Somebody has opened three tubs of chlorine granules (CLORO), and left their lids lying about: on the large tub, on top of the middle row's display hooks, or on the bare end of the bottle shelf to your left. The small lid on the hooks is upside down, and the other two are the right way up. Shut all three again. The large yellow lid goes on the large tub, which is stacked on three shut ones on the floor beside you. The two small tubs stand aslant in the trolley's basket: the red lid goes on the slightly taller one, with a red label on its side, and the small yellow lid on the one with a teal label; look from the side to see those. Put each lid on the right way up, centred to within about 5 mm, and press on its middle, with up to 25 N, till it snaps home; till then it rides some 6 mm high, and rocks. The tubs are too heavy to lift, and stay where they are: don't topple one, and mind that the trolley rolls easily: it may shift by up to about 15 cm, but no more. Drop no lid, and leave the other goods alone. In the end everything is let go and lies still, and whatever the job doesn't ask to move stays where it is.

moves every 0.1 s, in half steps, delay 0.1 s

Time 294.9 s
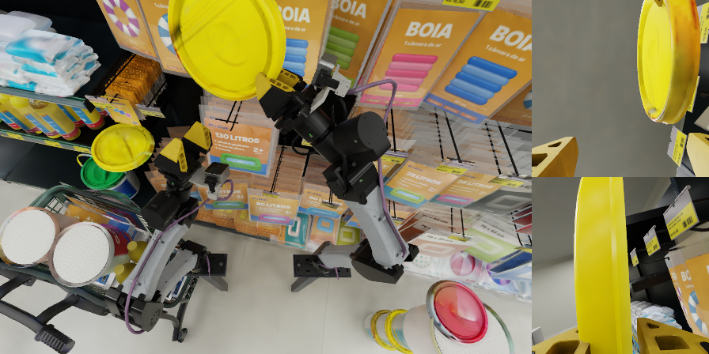C561 R495573341425452545534529589021 L462596329532409525534536587067

R497520510482500499490 L504506511
R500512504489500500490 L504506509
R501508504492502501490 L504504509
R501506502494502500490 L501504508
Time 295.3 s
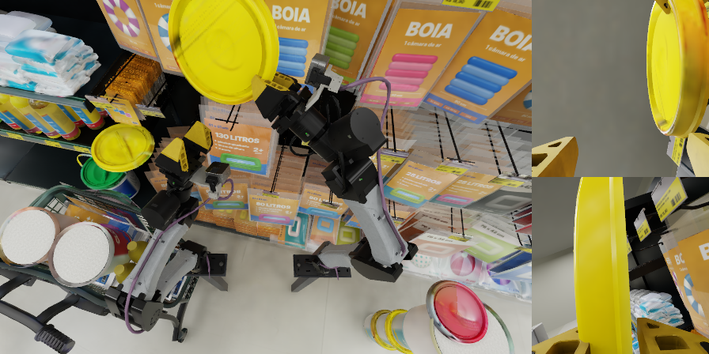C561 R494575343424456547535534587021 L463596329532409525534536587067

R501506502 L500502506
R503504501 L500502504
hold
hold
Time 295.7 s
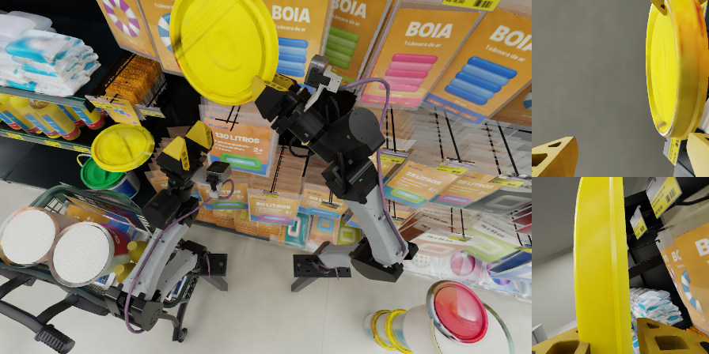C561 R494576343424457549535537586021 L463597330533409526533537587067

hold
hold
R496504501
R496502501
R496502501
R497502503
R497502503
R497502503
R497502503
R497502503
R497502503
hold
R496502501
R496502501
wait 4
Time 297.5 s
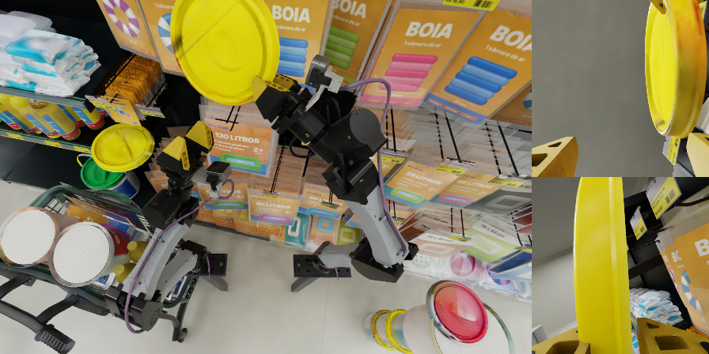C561 R494576343424457549535537586021 L463597330533409527534538586067

hold
L506498509
L509496518
L521494541
L529488557503500497500
L531468555507500495500
L526452543510498494500
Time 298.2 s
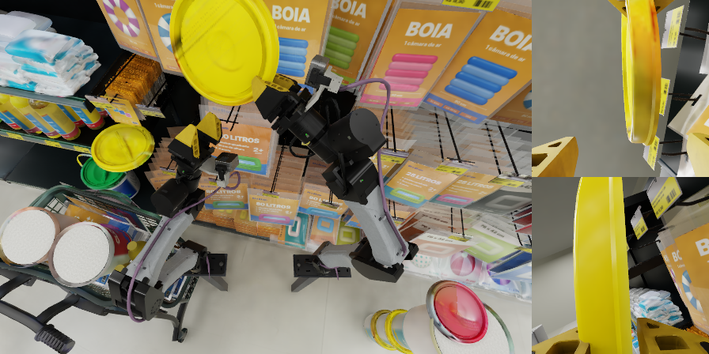C561 R494576343424457549535537586021 L467599338535411530535542584067

L516430513515496494494
L510416492517496493494
L500420478515494494495
L501438487509494496500
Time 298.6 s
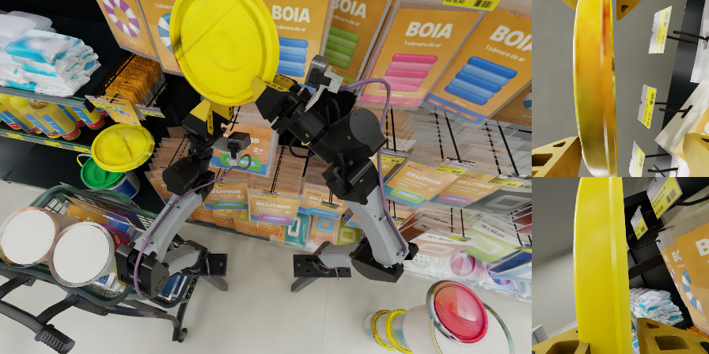C561 R494576343424457549535537586021 L474593349535411529536542584063

L501466497502494499493
L504482505500496500493
L501488502500496500486
L499484498502496499489
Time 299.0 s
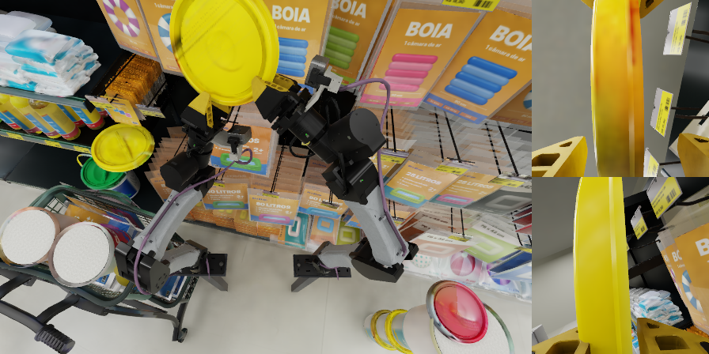C561 R494576343424457549535537586021 L474587348533410526536538585053

L496482491504496499472
L496484489504496499477
L494486490504496499464
L496490491502496499475
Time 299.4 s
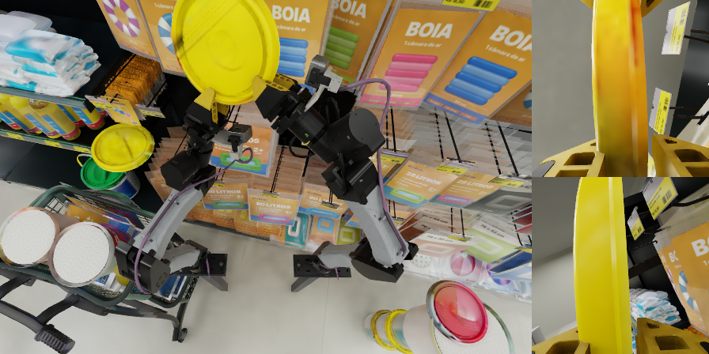C561 R494576344425458551536537585021 L474587348533409527536538585023

R500498496 L497492493502496499480
R500498496 L497490493502496499480
R500498496 L497490493502496499480
R500498496 L497492493
L497492493
L498492494
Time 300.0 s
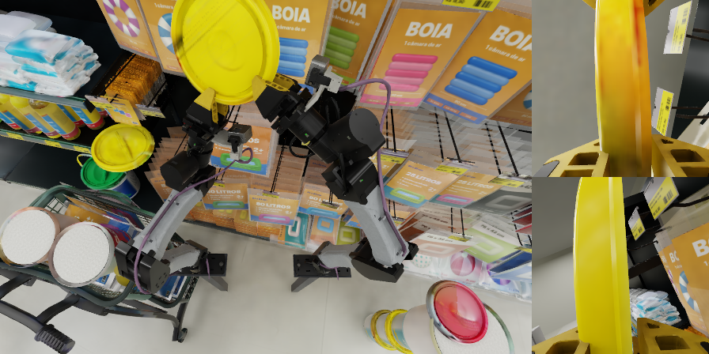C561 R494576343425457550536537586021 L474586347533409526535537586021

L497494497
L497496499
L498496501
R499504503 L498498501
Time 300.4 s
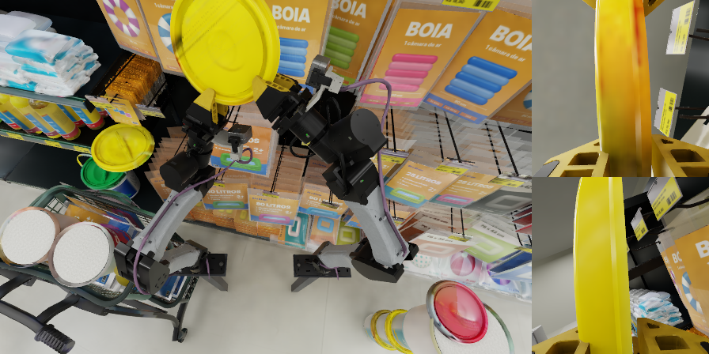C561 R494576343424457549535536586021 L474586347533409526534537586021

L496498501
R499504503 L496498501
R499504503
R499504503
R499504503
R499504503
R499504503
R499504503
R499504503
R499504503
R499504503
R499504503
R499502503
R499504503
R498502501
R498504501497500499522
R500504500497500499522
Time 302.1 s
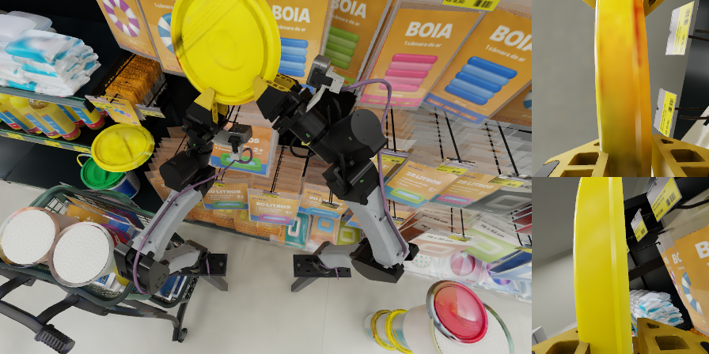C561 R494576343425457549535537586022 L474586347533409526534537586021

R500504500497500499533
R504498499501500502515 L506504493
R517500489503500503510 L510504492505504507490
R527506481 L510506492505504507490
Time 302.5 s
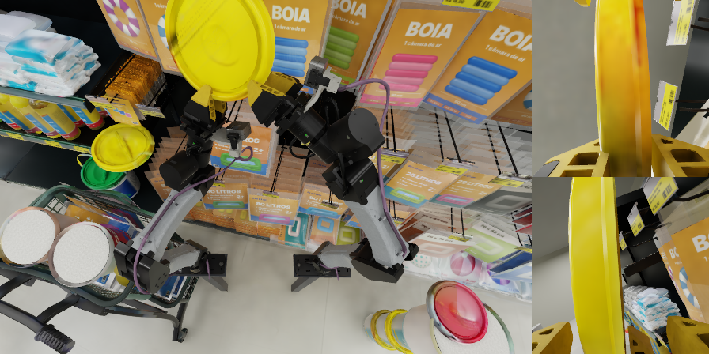C561 R493578344424459550536538585056 L473585348529409528534538586021

R555514465503502503507 L494508496499498503490
R581514450507504506506 L477510503493494499490
R604520475509524505505 L426516510481480486490
R610526505508542503500 L385522518472468474490
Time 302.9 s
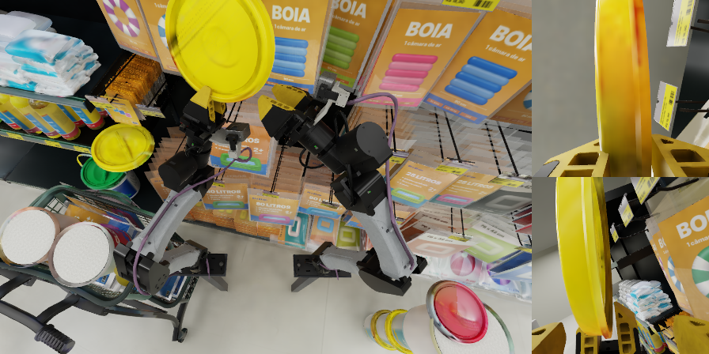C561 R501584341425462553540538583064 L471585348530409529533538586021

R615536544506564498500 L349532522465458462490
R619542566503580492500 L339542524462456455490
R626558583498590486500 L336556527458454450490
R639562578497596482500 L336568532457452446490
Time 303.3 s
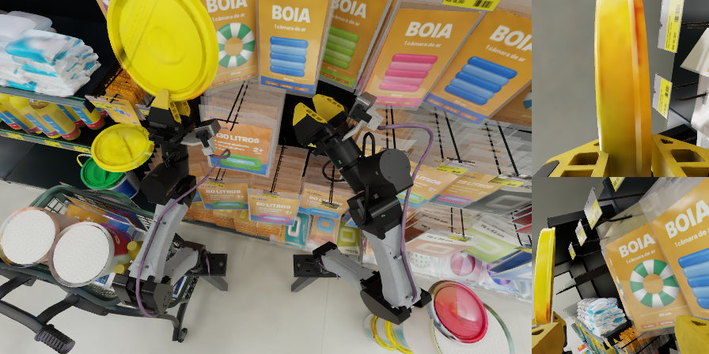C561 R518589343441460570560537571065 L452587348510410543522544587021

R653564559496598480500 L337578533458450444490
R659560542496598480500 L336584527460450443490
R662560521494596479500 L339590524463448441490
R663560510491596478500 L339598517463448441490
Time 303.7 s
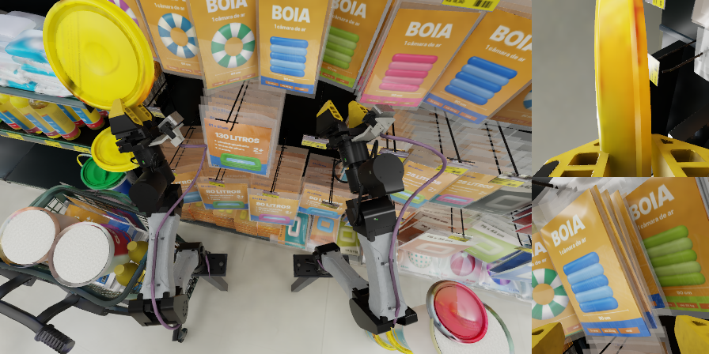C561 R543603356484470594591531526065 L422596348468423555509556583021

R663560488488596477500 L343602507468448442490
R662560474486596476500 L345604496471446443490
R658560454482594477500 L351602489473446444490
R655558440480594476500 L355602483476446445490
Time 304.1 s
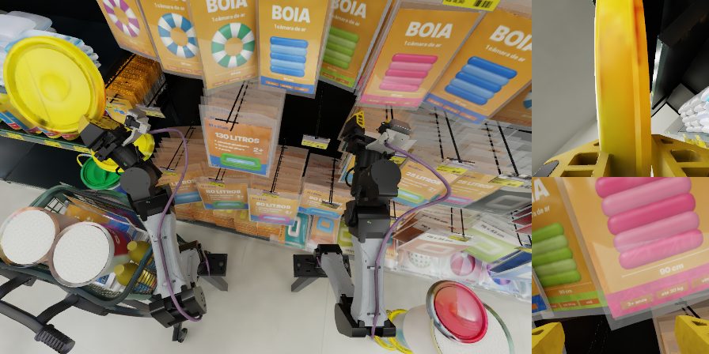C561 R565615356523478595596522482065 L399608349435444551503566575021

R645560422474592478500 L360600474478446446490
R635564413470592480500 L365598466482446449490
R625570404467590483500 L373596457483446453490
R619576400462590485500 L377596452484446455490
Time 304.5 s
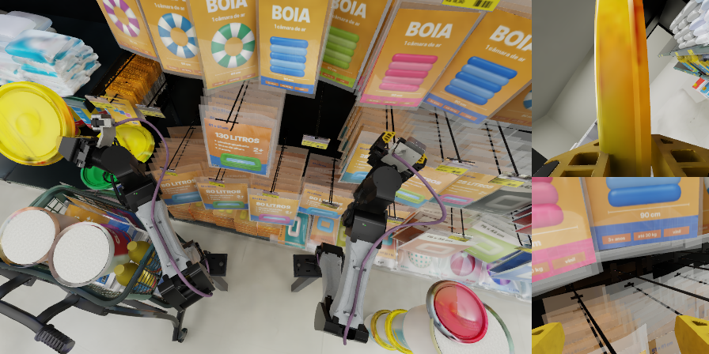C561 R588627347563486576577508437065 L374626346409475533502577564021

R612582399457588489500 L382596448485448457490
R606582399456586492500 L387590444486448460490
R601586403453580495500 L390592441487448462490
R600590406452578498500 L391594438487448462490
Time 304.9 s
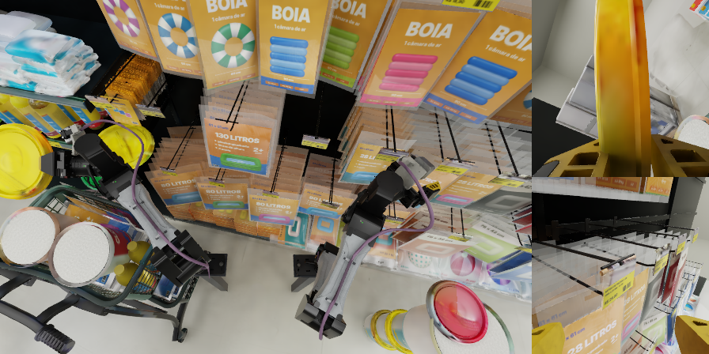C561 R609646331593500537536482409065 L350647339400506502506585552021

R597596415449572503500 L395596437488450464490
R596602423449566508500 L396594434487450467490
R590600423451560511500 L401596432487452467490
R585596423452558511500 L403596429485452469490
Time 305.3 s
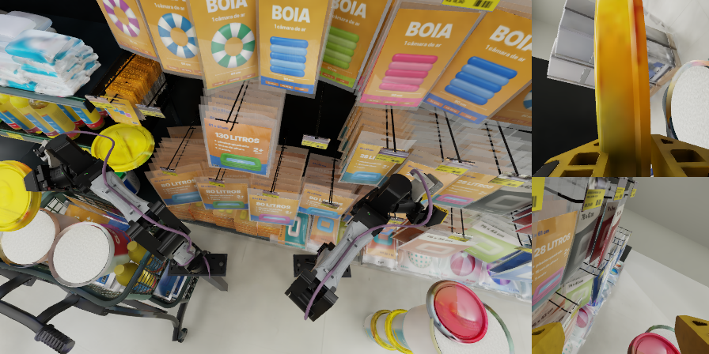C561 R625667319599513498504454411065 L332666329407527474513589544021

R578594421453554512500 L411600428486454471490
R573596419454552514500 L420602429486456476490
R568598417455550516500 L446596451489464483490
R565594416455550516500 L465586471493474492490
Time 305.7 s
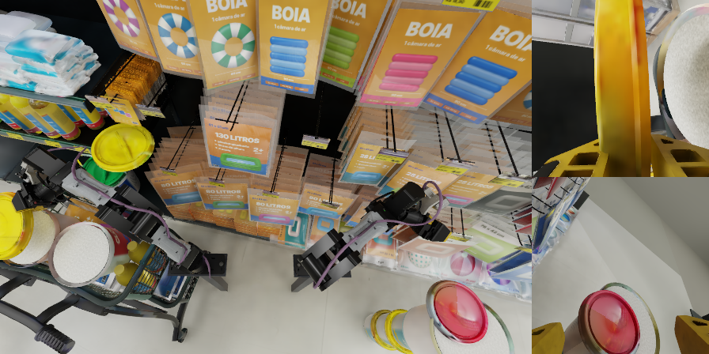C561 R639691307591524466493429430065 L317685319423540451521590539021

R562596419453550517500 L485560491498484501490
R561600421450550520500 L494536500501490508490
R553602429446550522500 L498518501502492510490
R554596437445550520500 L497510499502494510490
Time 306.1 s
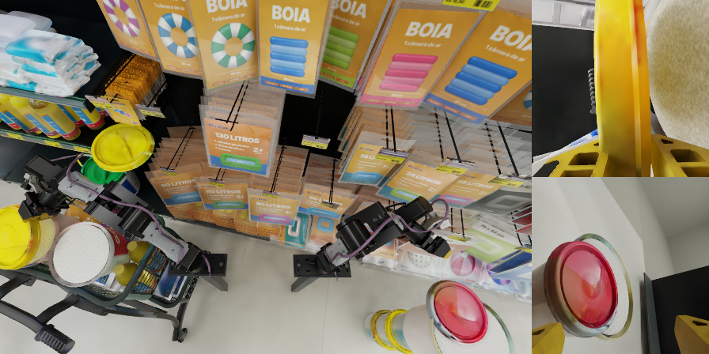C561 R648716295574527439497410456065 L314696316429542444523589538021

R548578453450546514500 L494504500501494508490
R536570462452542511500 L494504500499496509490
R520542470463534504500 L494504500499496507490
R510524477471528499500 L494502502499496507490
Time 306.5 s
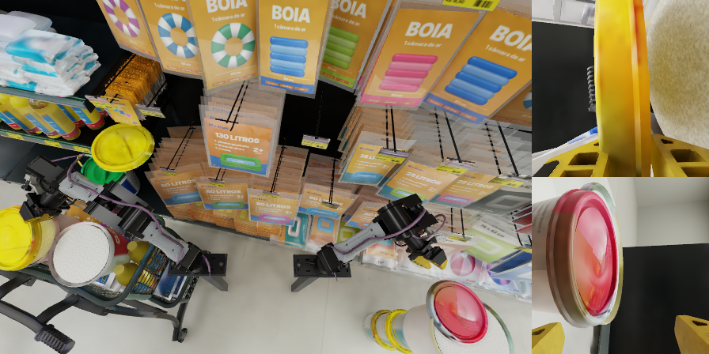C561 R655734289558520421507402480065 L315696316429542444522589539021

R504496483484520493500 L496504501
R504484490492516490500 L498504501
R503480492496512489500
R501486493496510491500
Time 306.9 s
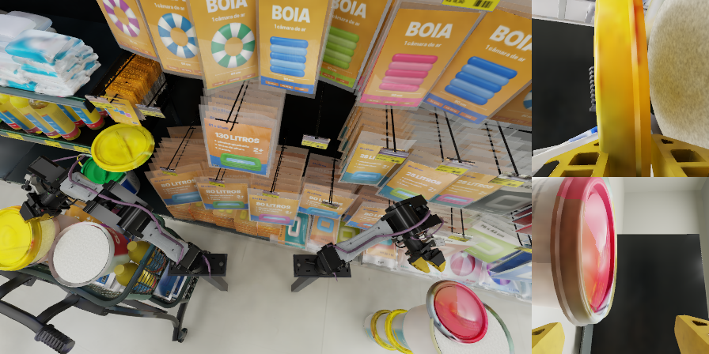C561 R656739287551513415508401490065 L314697316428540442519590539021

R499490492497508493500
R500492494498508494500
R500494496497506497500
R501498497
